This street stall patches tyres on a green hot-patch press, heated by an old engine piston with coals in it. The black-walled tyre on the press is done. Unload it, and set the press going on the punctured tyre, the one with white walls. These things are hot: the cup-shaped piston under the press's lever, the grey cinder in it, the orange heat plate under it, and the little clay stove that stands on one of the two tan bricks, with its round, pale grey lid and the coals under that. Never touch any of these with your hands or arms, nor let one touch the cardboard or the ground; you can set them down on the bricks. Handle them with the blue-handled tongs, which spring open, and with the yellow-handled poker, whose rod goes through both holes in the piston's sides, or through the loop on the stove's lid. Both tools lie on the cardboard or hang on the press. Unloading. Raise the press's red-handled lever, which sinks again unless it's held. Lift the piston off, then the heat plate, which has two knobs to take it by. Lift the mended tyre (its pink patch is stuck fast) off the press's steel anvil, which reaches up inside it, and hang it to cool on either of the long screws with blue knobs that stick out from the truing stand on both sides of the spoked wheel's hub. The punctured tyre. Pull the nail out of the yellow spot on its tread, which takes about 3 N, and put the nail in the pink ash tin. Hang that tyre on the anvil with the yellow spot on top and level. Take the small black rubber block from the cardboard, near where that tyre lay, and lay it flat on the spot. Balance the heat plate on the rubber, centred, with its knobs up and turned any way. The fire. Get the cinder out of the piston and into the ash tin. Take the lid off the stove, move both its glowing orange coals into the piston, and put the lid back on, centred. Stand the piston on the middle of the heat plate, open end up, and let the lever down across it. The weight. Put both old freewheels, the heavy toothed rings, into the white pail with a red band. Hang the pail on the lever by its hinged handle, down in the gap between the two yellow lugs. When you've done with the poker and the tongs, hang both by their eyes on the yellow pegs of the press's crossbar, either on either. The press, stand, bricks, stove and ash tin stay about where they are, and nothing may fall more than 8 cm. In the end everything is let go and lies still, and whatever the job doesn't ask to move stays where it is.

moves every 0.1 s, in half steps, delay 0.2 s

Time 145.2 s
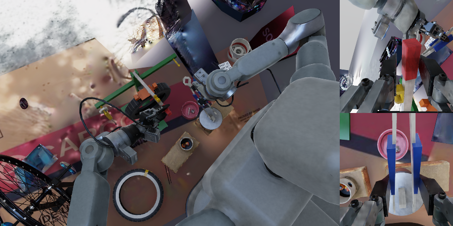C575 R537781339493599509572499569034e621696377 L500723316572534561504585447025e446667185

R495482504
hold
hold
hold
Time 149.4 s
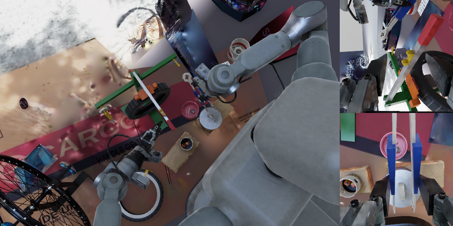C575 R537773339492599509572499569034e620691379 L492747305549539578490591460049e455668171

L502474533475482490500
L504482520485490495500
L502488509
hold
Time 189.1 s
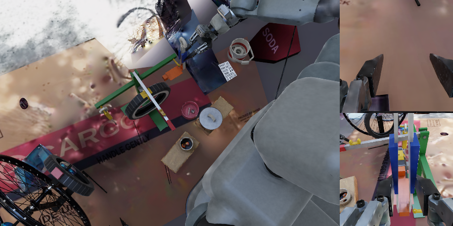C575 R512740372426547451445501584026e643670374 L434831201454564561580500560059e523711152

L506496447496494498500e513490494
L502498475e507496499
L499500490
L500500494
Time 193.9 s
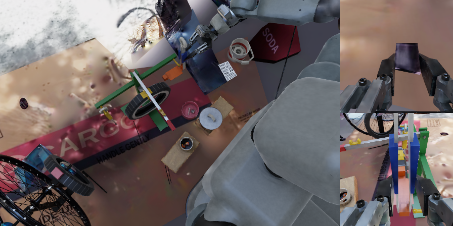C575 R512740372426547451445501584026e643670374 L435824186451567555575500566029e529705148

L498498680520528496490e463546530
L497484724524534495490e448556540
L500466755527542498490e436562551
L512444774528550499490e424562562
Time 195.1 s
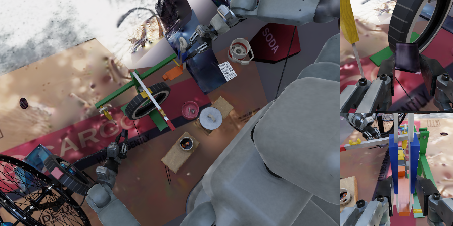C575 R512740372426547451445501584026e643670374 L450789309526538589597490476029e489727181

L537418569499538520490e431476555
L529434549499532517490e443476544
L518454532498522513490e458480534
L509474516498512507490e476488518
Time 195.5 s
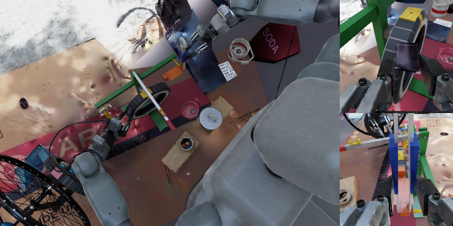C575 R512740372426547451445501584026e643670374 L458770326546543578586502448029e474724193

L505490506500506503490e490494506
hold
hold
hold
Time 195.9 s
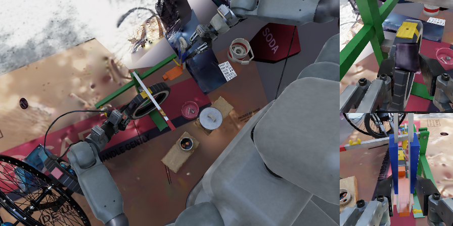C575 R512740372426547451445501584026e643670374 L460766330550545574581505442029e469722198

hold
L504502505498502501490e494498505
L518502521496510501490e481492527
L536500541490520504490e464486556
L545498554487526506490e451474580
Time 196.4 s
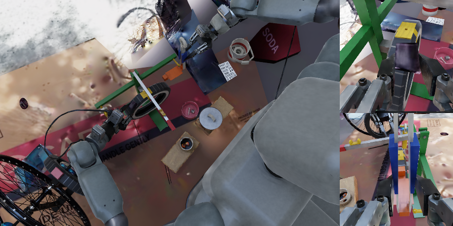C575 R512740372426547451445501584026e643670374 L461766330552546572580505440029e468721200

L543498555484530512490e445462588
L531502545480530517490e444450591
L518498535482526519490e451446583
L503498521485518516490e462450565
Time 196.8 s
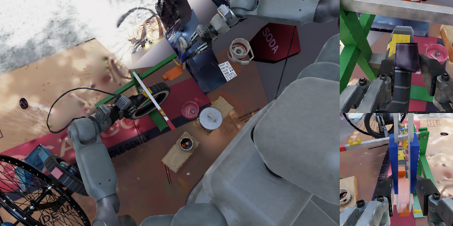C575 R512740372426547451445501584026e643670374 L470766340561556556567502426029e459715214

L496500511488510511490e477466541
L495502504494504505490e490486519
hold
hold
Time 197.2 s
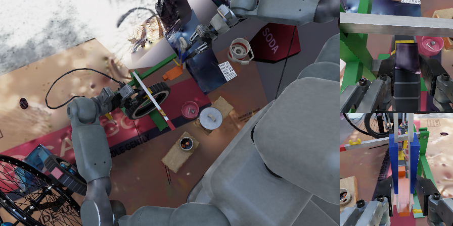C575 R512740372426547451445501584026e643670374 L471765344561567543558500419029e452707225

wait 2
L505504503
L510506505
L515510511500498500490
L518514511
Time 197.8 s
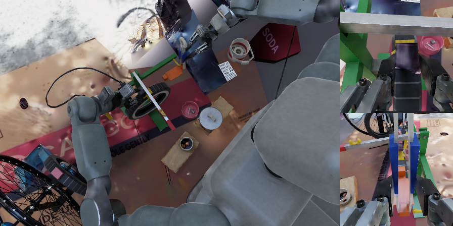C575 R512740372426547451445501584026e643670374 L471766344561567543558500418029e452707226

L517516507e497494500
L511516504500498500490e493490498
L502510499500498500516
L497502497500500500516
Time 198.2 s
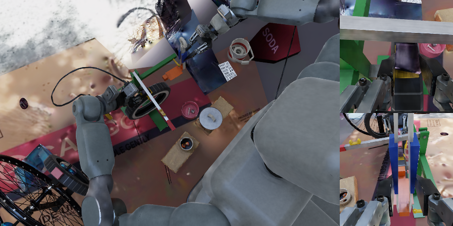C575 R512740372426547451445501584026e643670374 L474769346560567544559500419029e452708227

L500500500500500500513
hold
hold
hold
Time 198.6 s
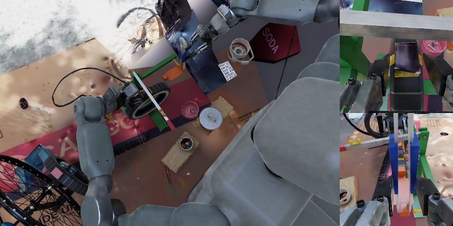C575 R512740372426547451445501584026e643670374 L474770346560567544559500419043e451707226

hold
L491488492
L478476484
L462458475
L454446471
L467462484
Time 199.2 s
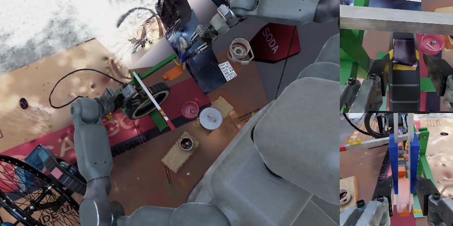C575 R512740372426547451445501584026e643670374 L472767343560567543559499419043e451705225

L489484496e490482495
L504496502e494488500
hold
hold
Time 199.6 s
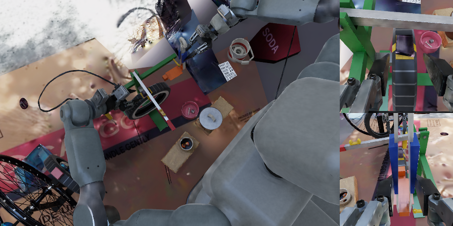C575 R512740372426547451445501584026e643670374 L467762340560567544559500420043e448702222

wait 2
L497502497503500503500e502502490
L488512489513500512500e505506466
L480518477525500523500e512512431
L482514465535504531500e519512406
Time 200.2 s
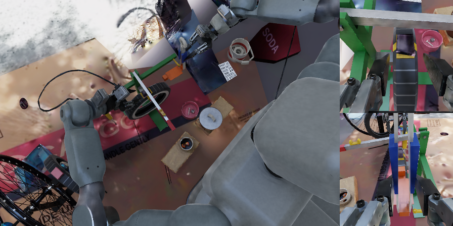C575 R512740372426547451445501584026e643670374 L466762340558567546559504420043e448701219

L495492461543508534500e526504390
L517466456549512534500e531492380
L543442449552518535500e534480377
L573422444550524530500e535468385
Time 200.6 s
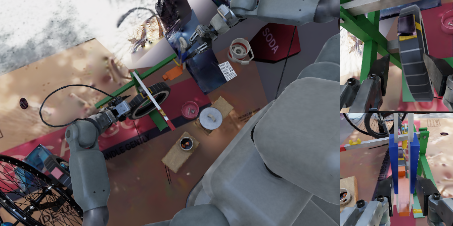C575 R512740372426547451445501584026e643670374 L461762334543564563552539424043e452702201

L599414443544526523500e531460401
L606416445536528517500e526456421
L595432451528526510500e519462443
L562458470517516507500e512476465
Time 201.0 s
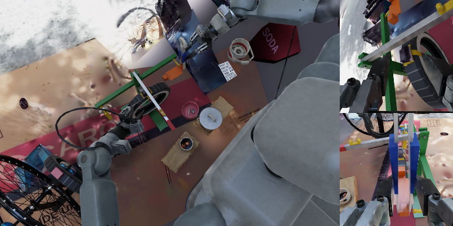C575 R512740372426547451445501584026e643670374 L474747323543549576529573438043e458696179

L528486486504506502500e507490486
L507494496
hold
hold
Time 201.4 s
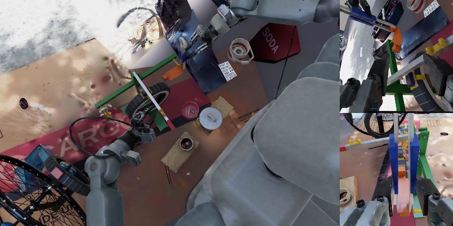C575 R512740372426547451445501584026e643670374 L485740318549543576520580443043e460691173

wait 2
L498502501501500502500e502500499
L491508505504498505500e502500499
L481518509508496509500e502498499
L475526508509494513500e499498498
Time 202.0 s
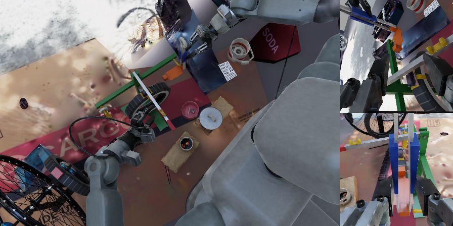C575 R512740372426547451445501584026e643670374 L484739318548542577519580444043e460691173

L471532507512494516500e499496498
L473532505514498519500e500498500
L477536501514500519500e498498501
L485532498518504521500e498496501
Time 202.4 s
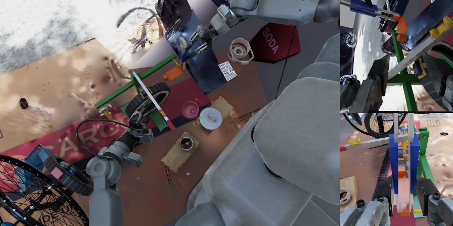C575 R512740372426547451445501584026e643670374 L480743321541540582511587452043e460690172

L495532491518508521500e497496500
L507532483518512521500e497496500
L521530476519516518500e499496498
L535530467519520515500e499496498
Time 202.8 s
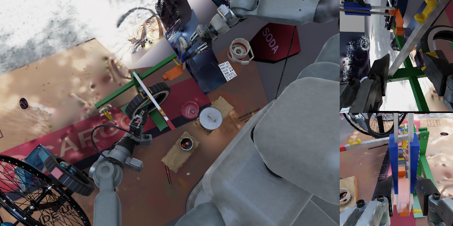C575 R512740372426547451445501584026e643670374 L478749320539534586494594465043e460690172

L541530459516522512500e499496498
L546528452512522511500e499496498
L547526451511522509500e499496498
L546522452510522505500e498498501
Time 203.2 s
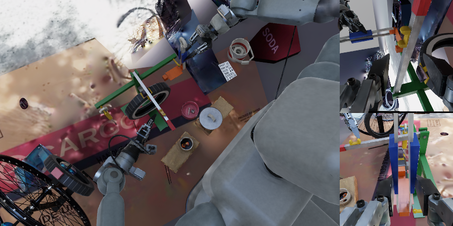C575 R512740372426547451445501584026e643670374 L486753313549527583479596481043e460689172

L538520456507520502500e498498501
L528516465504514502500e498498501
L517512480501508502500e500500500
L505506493e500500500
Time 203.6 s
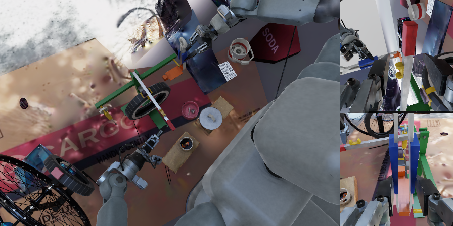C575 R512740372426547451445501584026e643670374 L496757304560523576473596492043e460688172

hold
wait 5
L509504511
L520508523
L533506538499500498494
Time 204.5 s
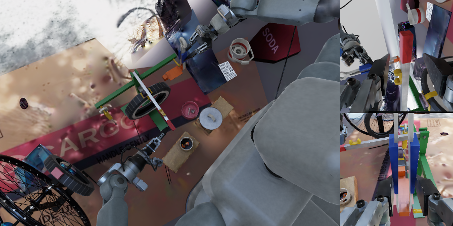C575 R512740372426547451445501584026e643670374 L497758302562524575472596493043e460689172

L539502548497500497494
L528460532487500488489
L511422512474500480492
L497402508473502481488e476442497
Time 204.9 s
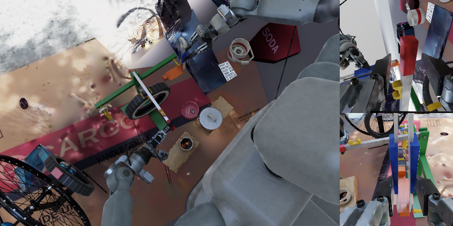C575 R512740372426547451445501584026e643670374 L503759309562525574475596488038e459693176

L496396511473502481492e473444505
L493400517473502481495
L490404519473502481500
L486406523473502481500
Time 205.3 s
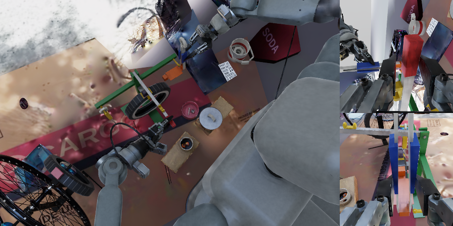C575 R512740372426547451445501584026e643670374 L502742311566531568492594466027e455684177

L486406526473502481500
L490444516486502491500
L498482507
hold
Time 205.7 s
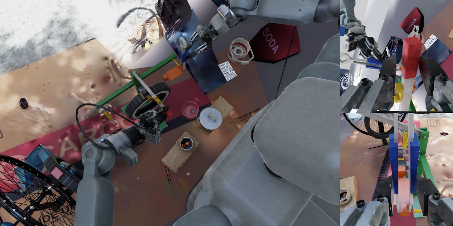C575 R512740372426547451445501584026e643670374 L500724315572534561504585448026e450679181

hold
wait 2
R482500492498500501490e493504504
R441498469495502504490e468512518
R395494438494500505490e440516534
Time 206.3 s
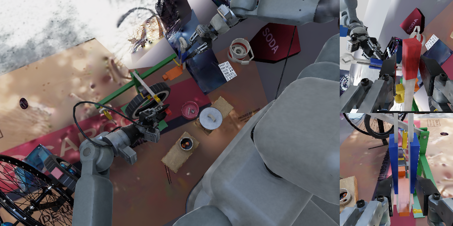C575 R512740372426547451445501584026e642671374 L499723316572534561504585448026e450678182

R376494410e415510543
R383494406502494499490e408496544
R412498420506492495490e417482536
R449498451506494498490e445480522
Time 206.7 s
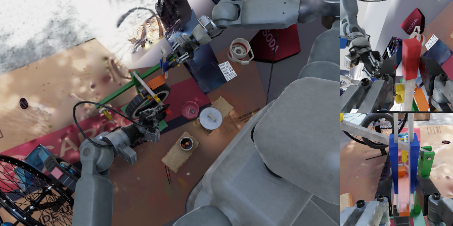C575 R491740360425544450446502584026e631673380 L500723316572534561504585448026e450678182

R481498482e478488508
hold
hold
hold
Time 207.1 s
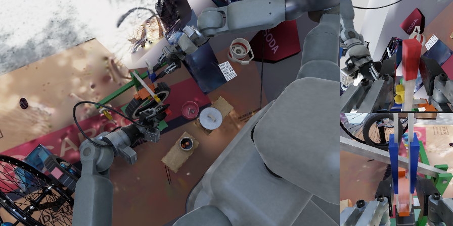C575 R482740351428547449443501582026e620671385 L500723316572534561504585448026e450678182

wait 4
R499504498502500499490
R496508495503498497490
R496512495
R499514498
R503512503502500499514
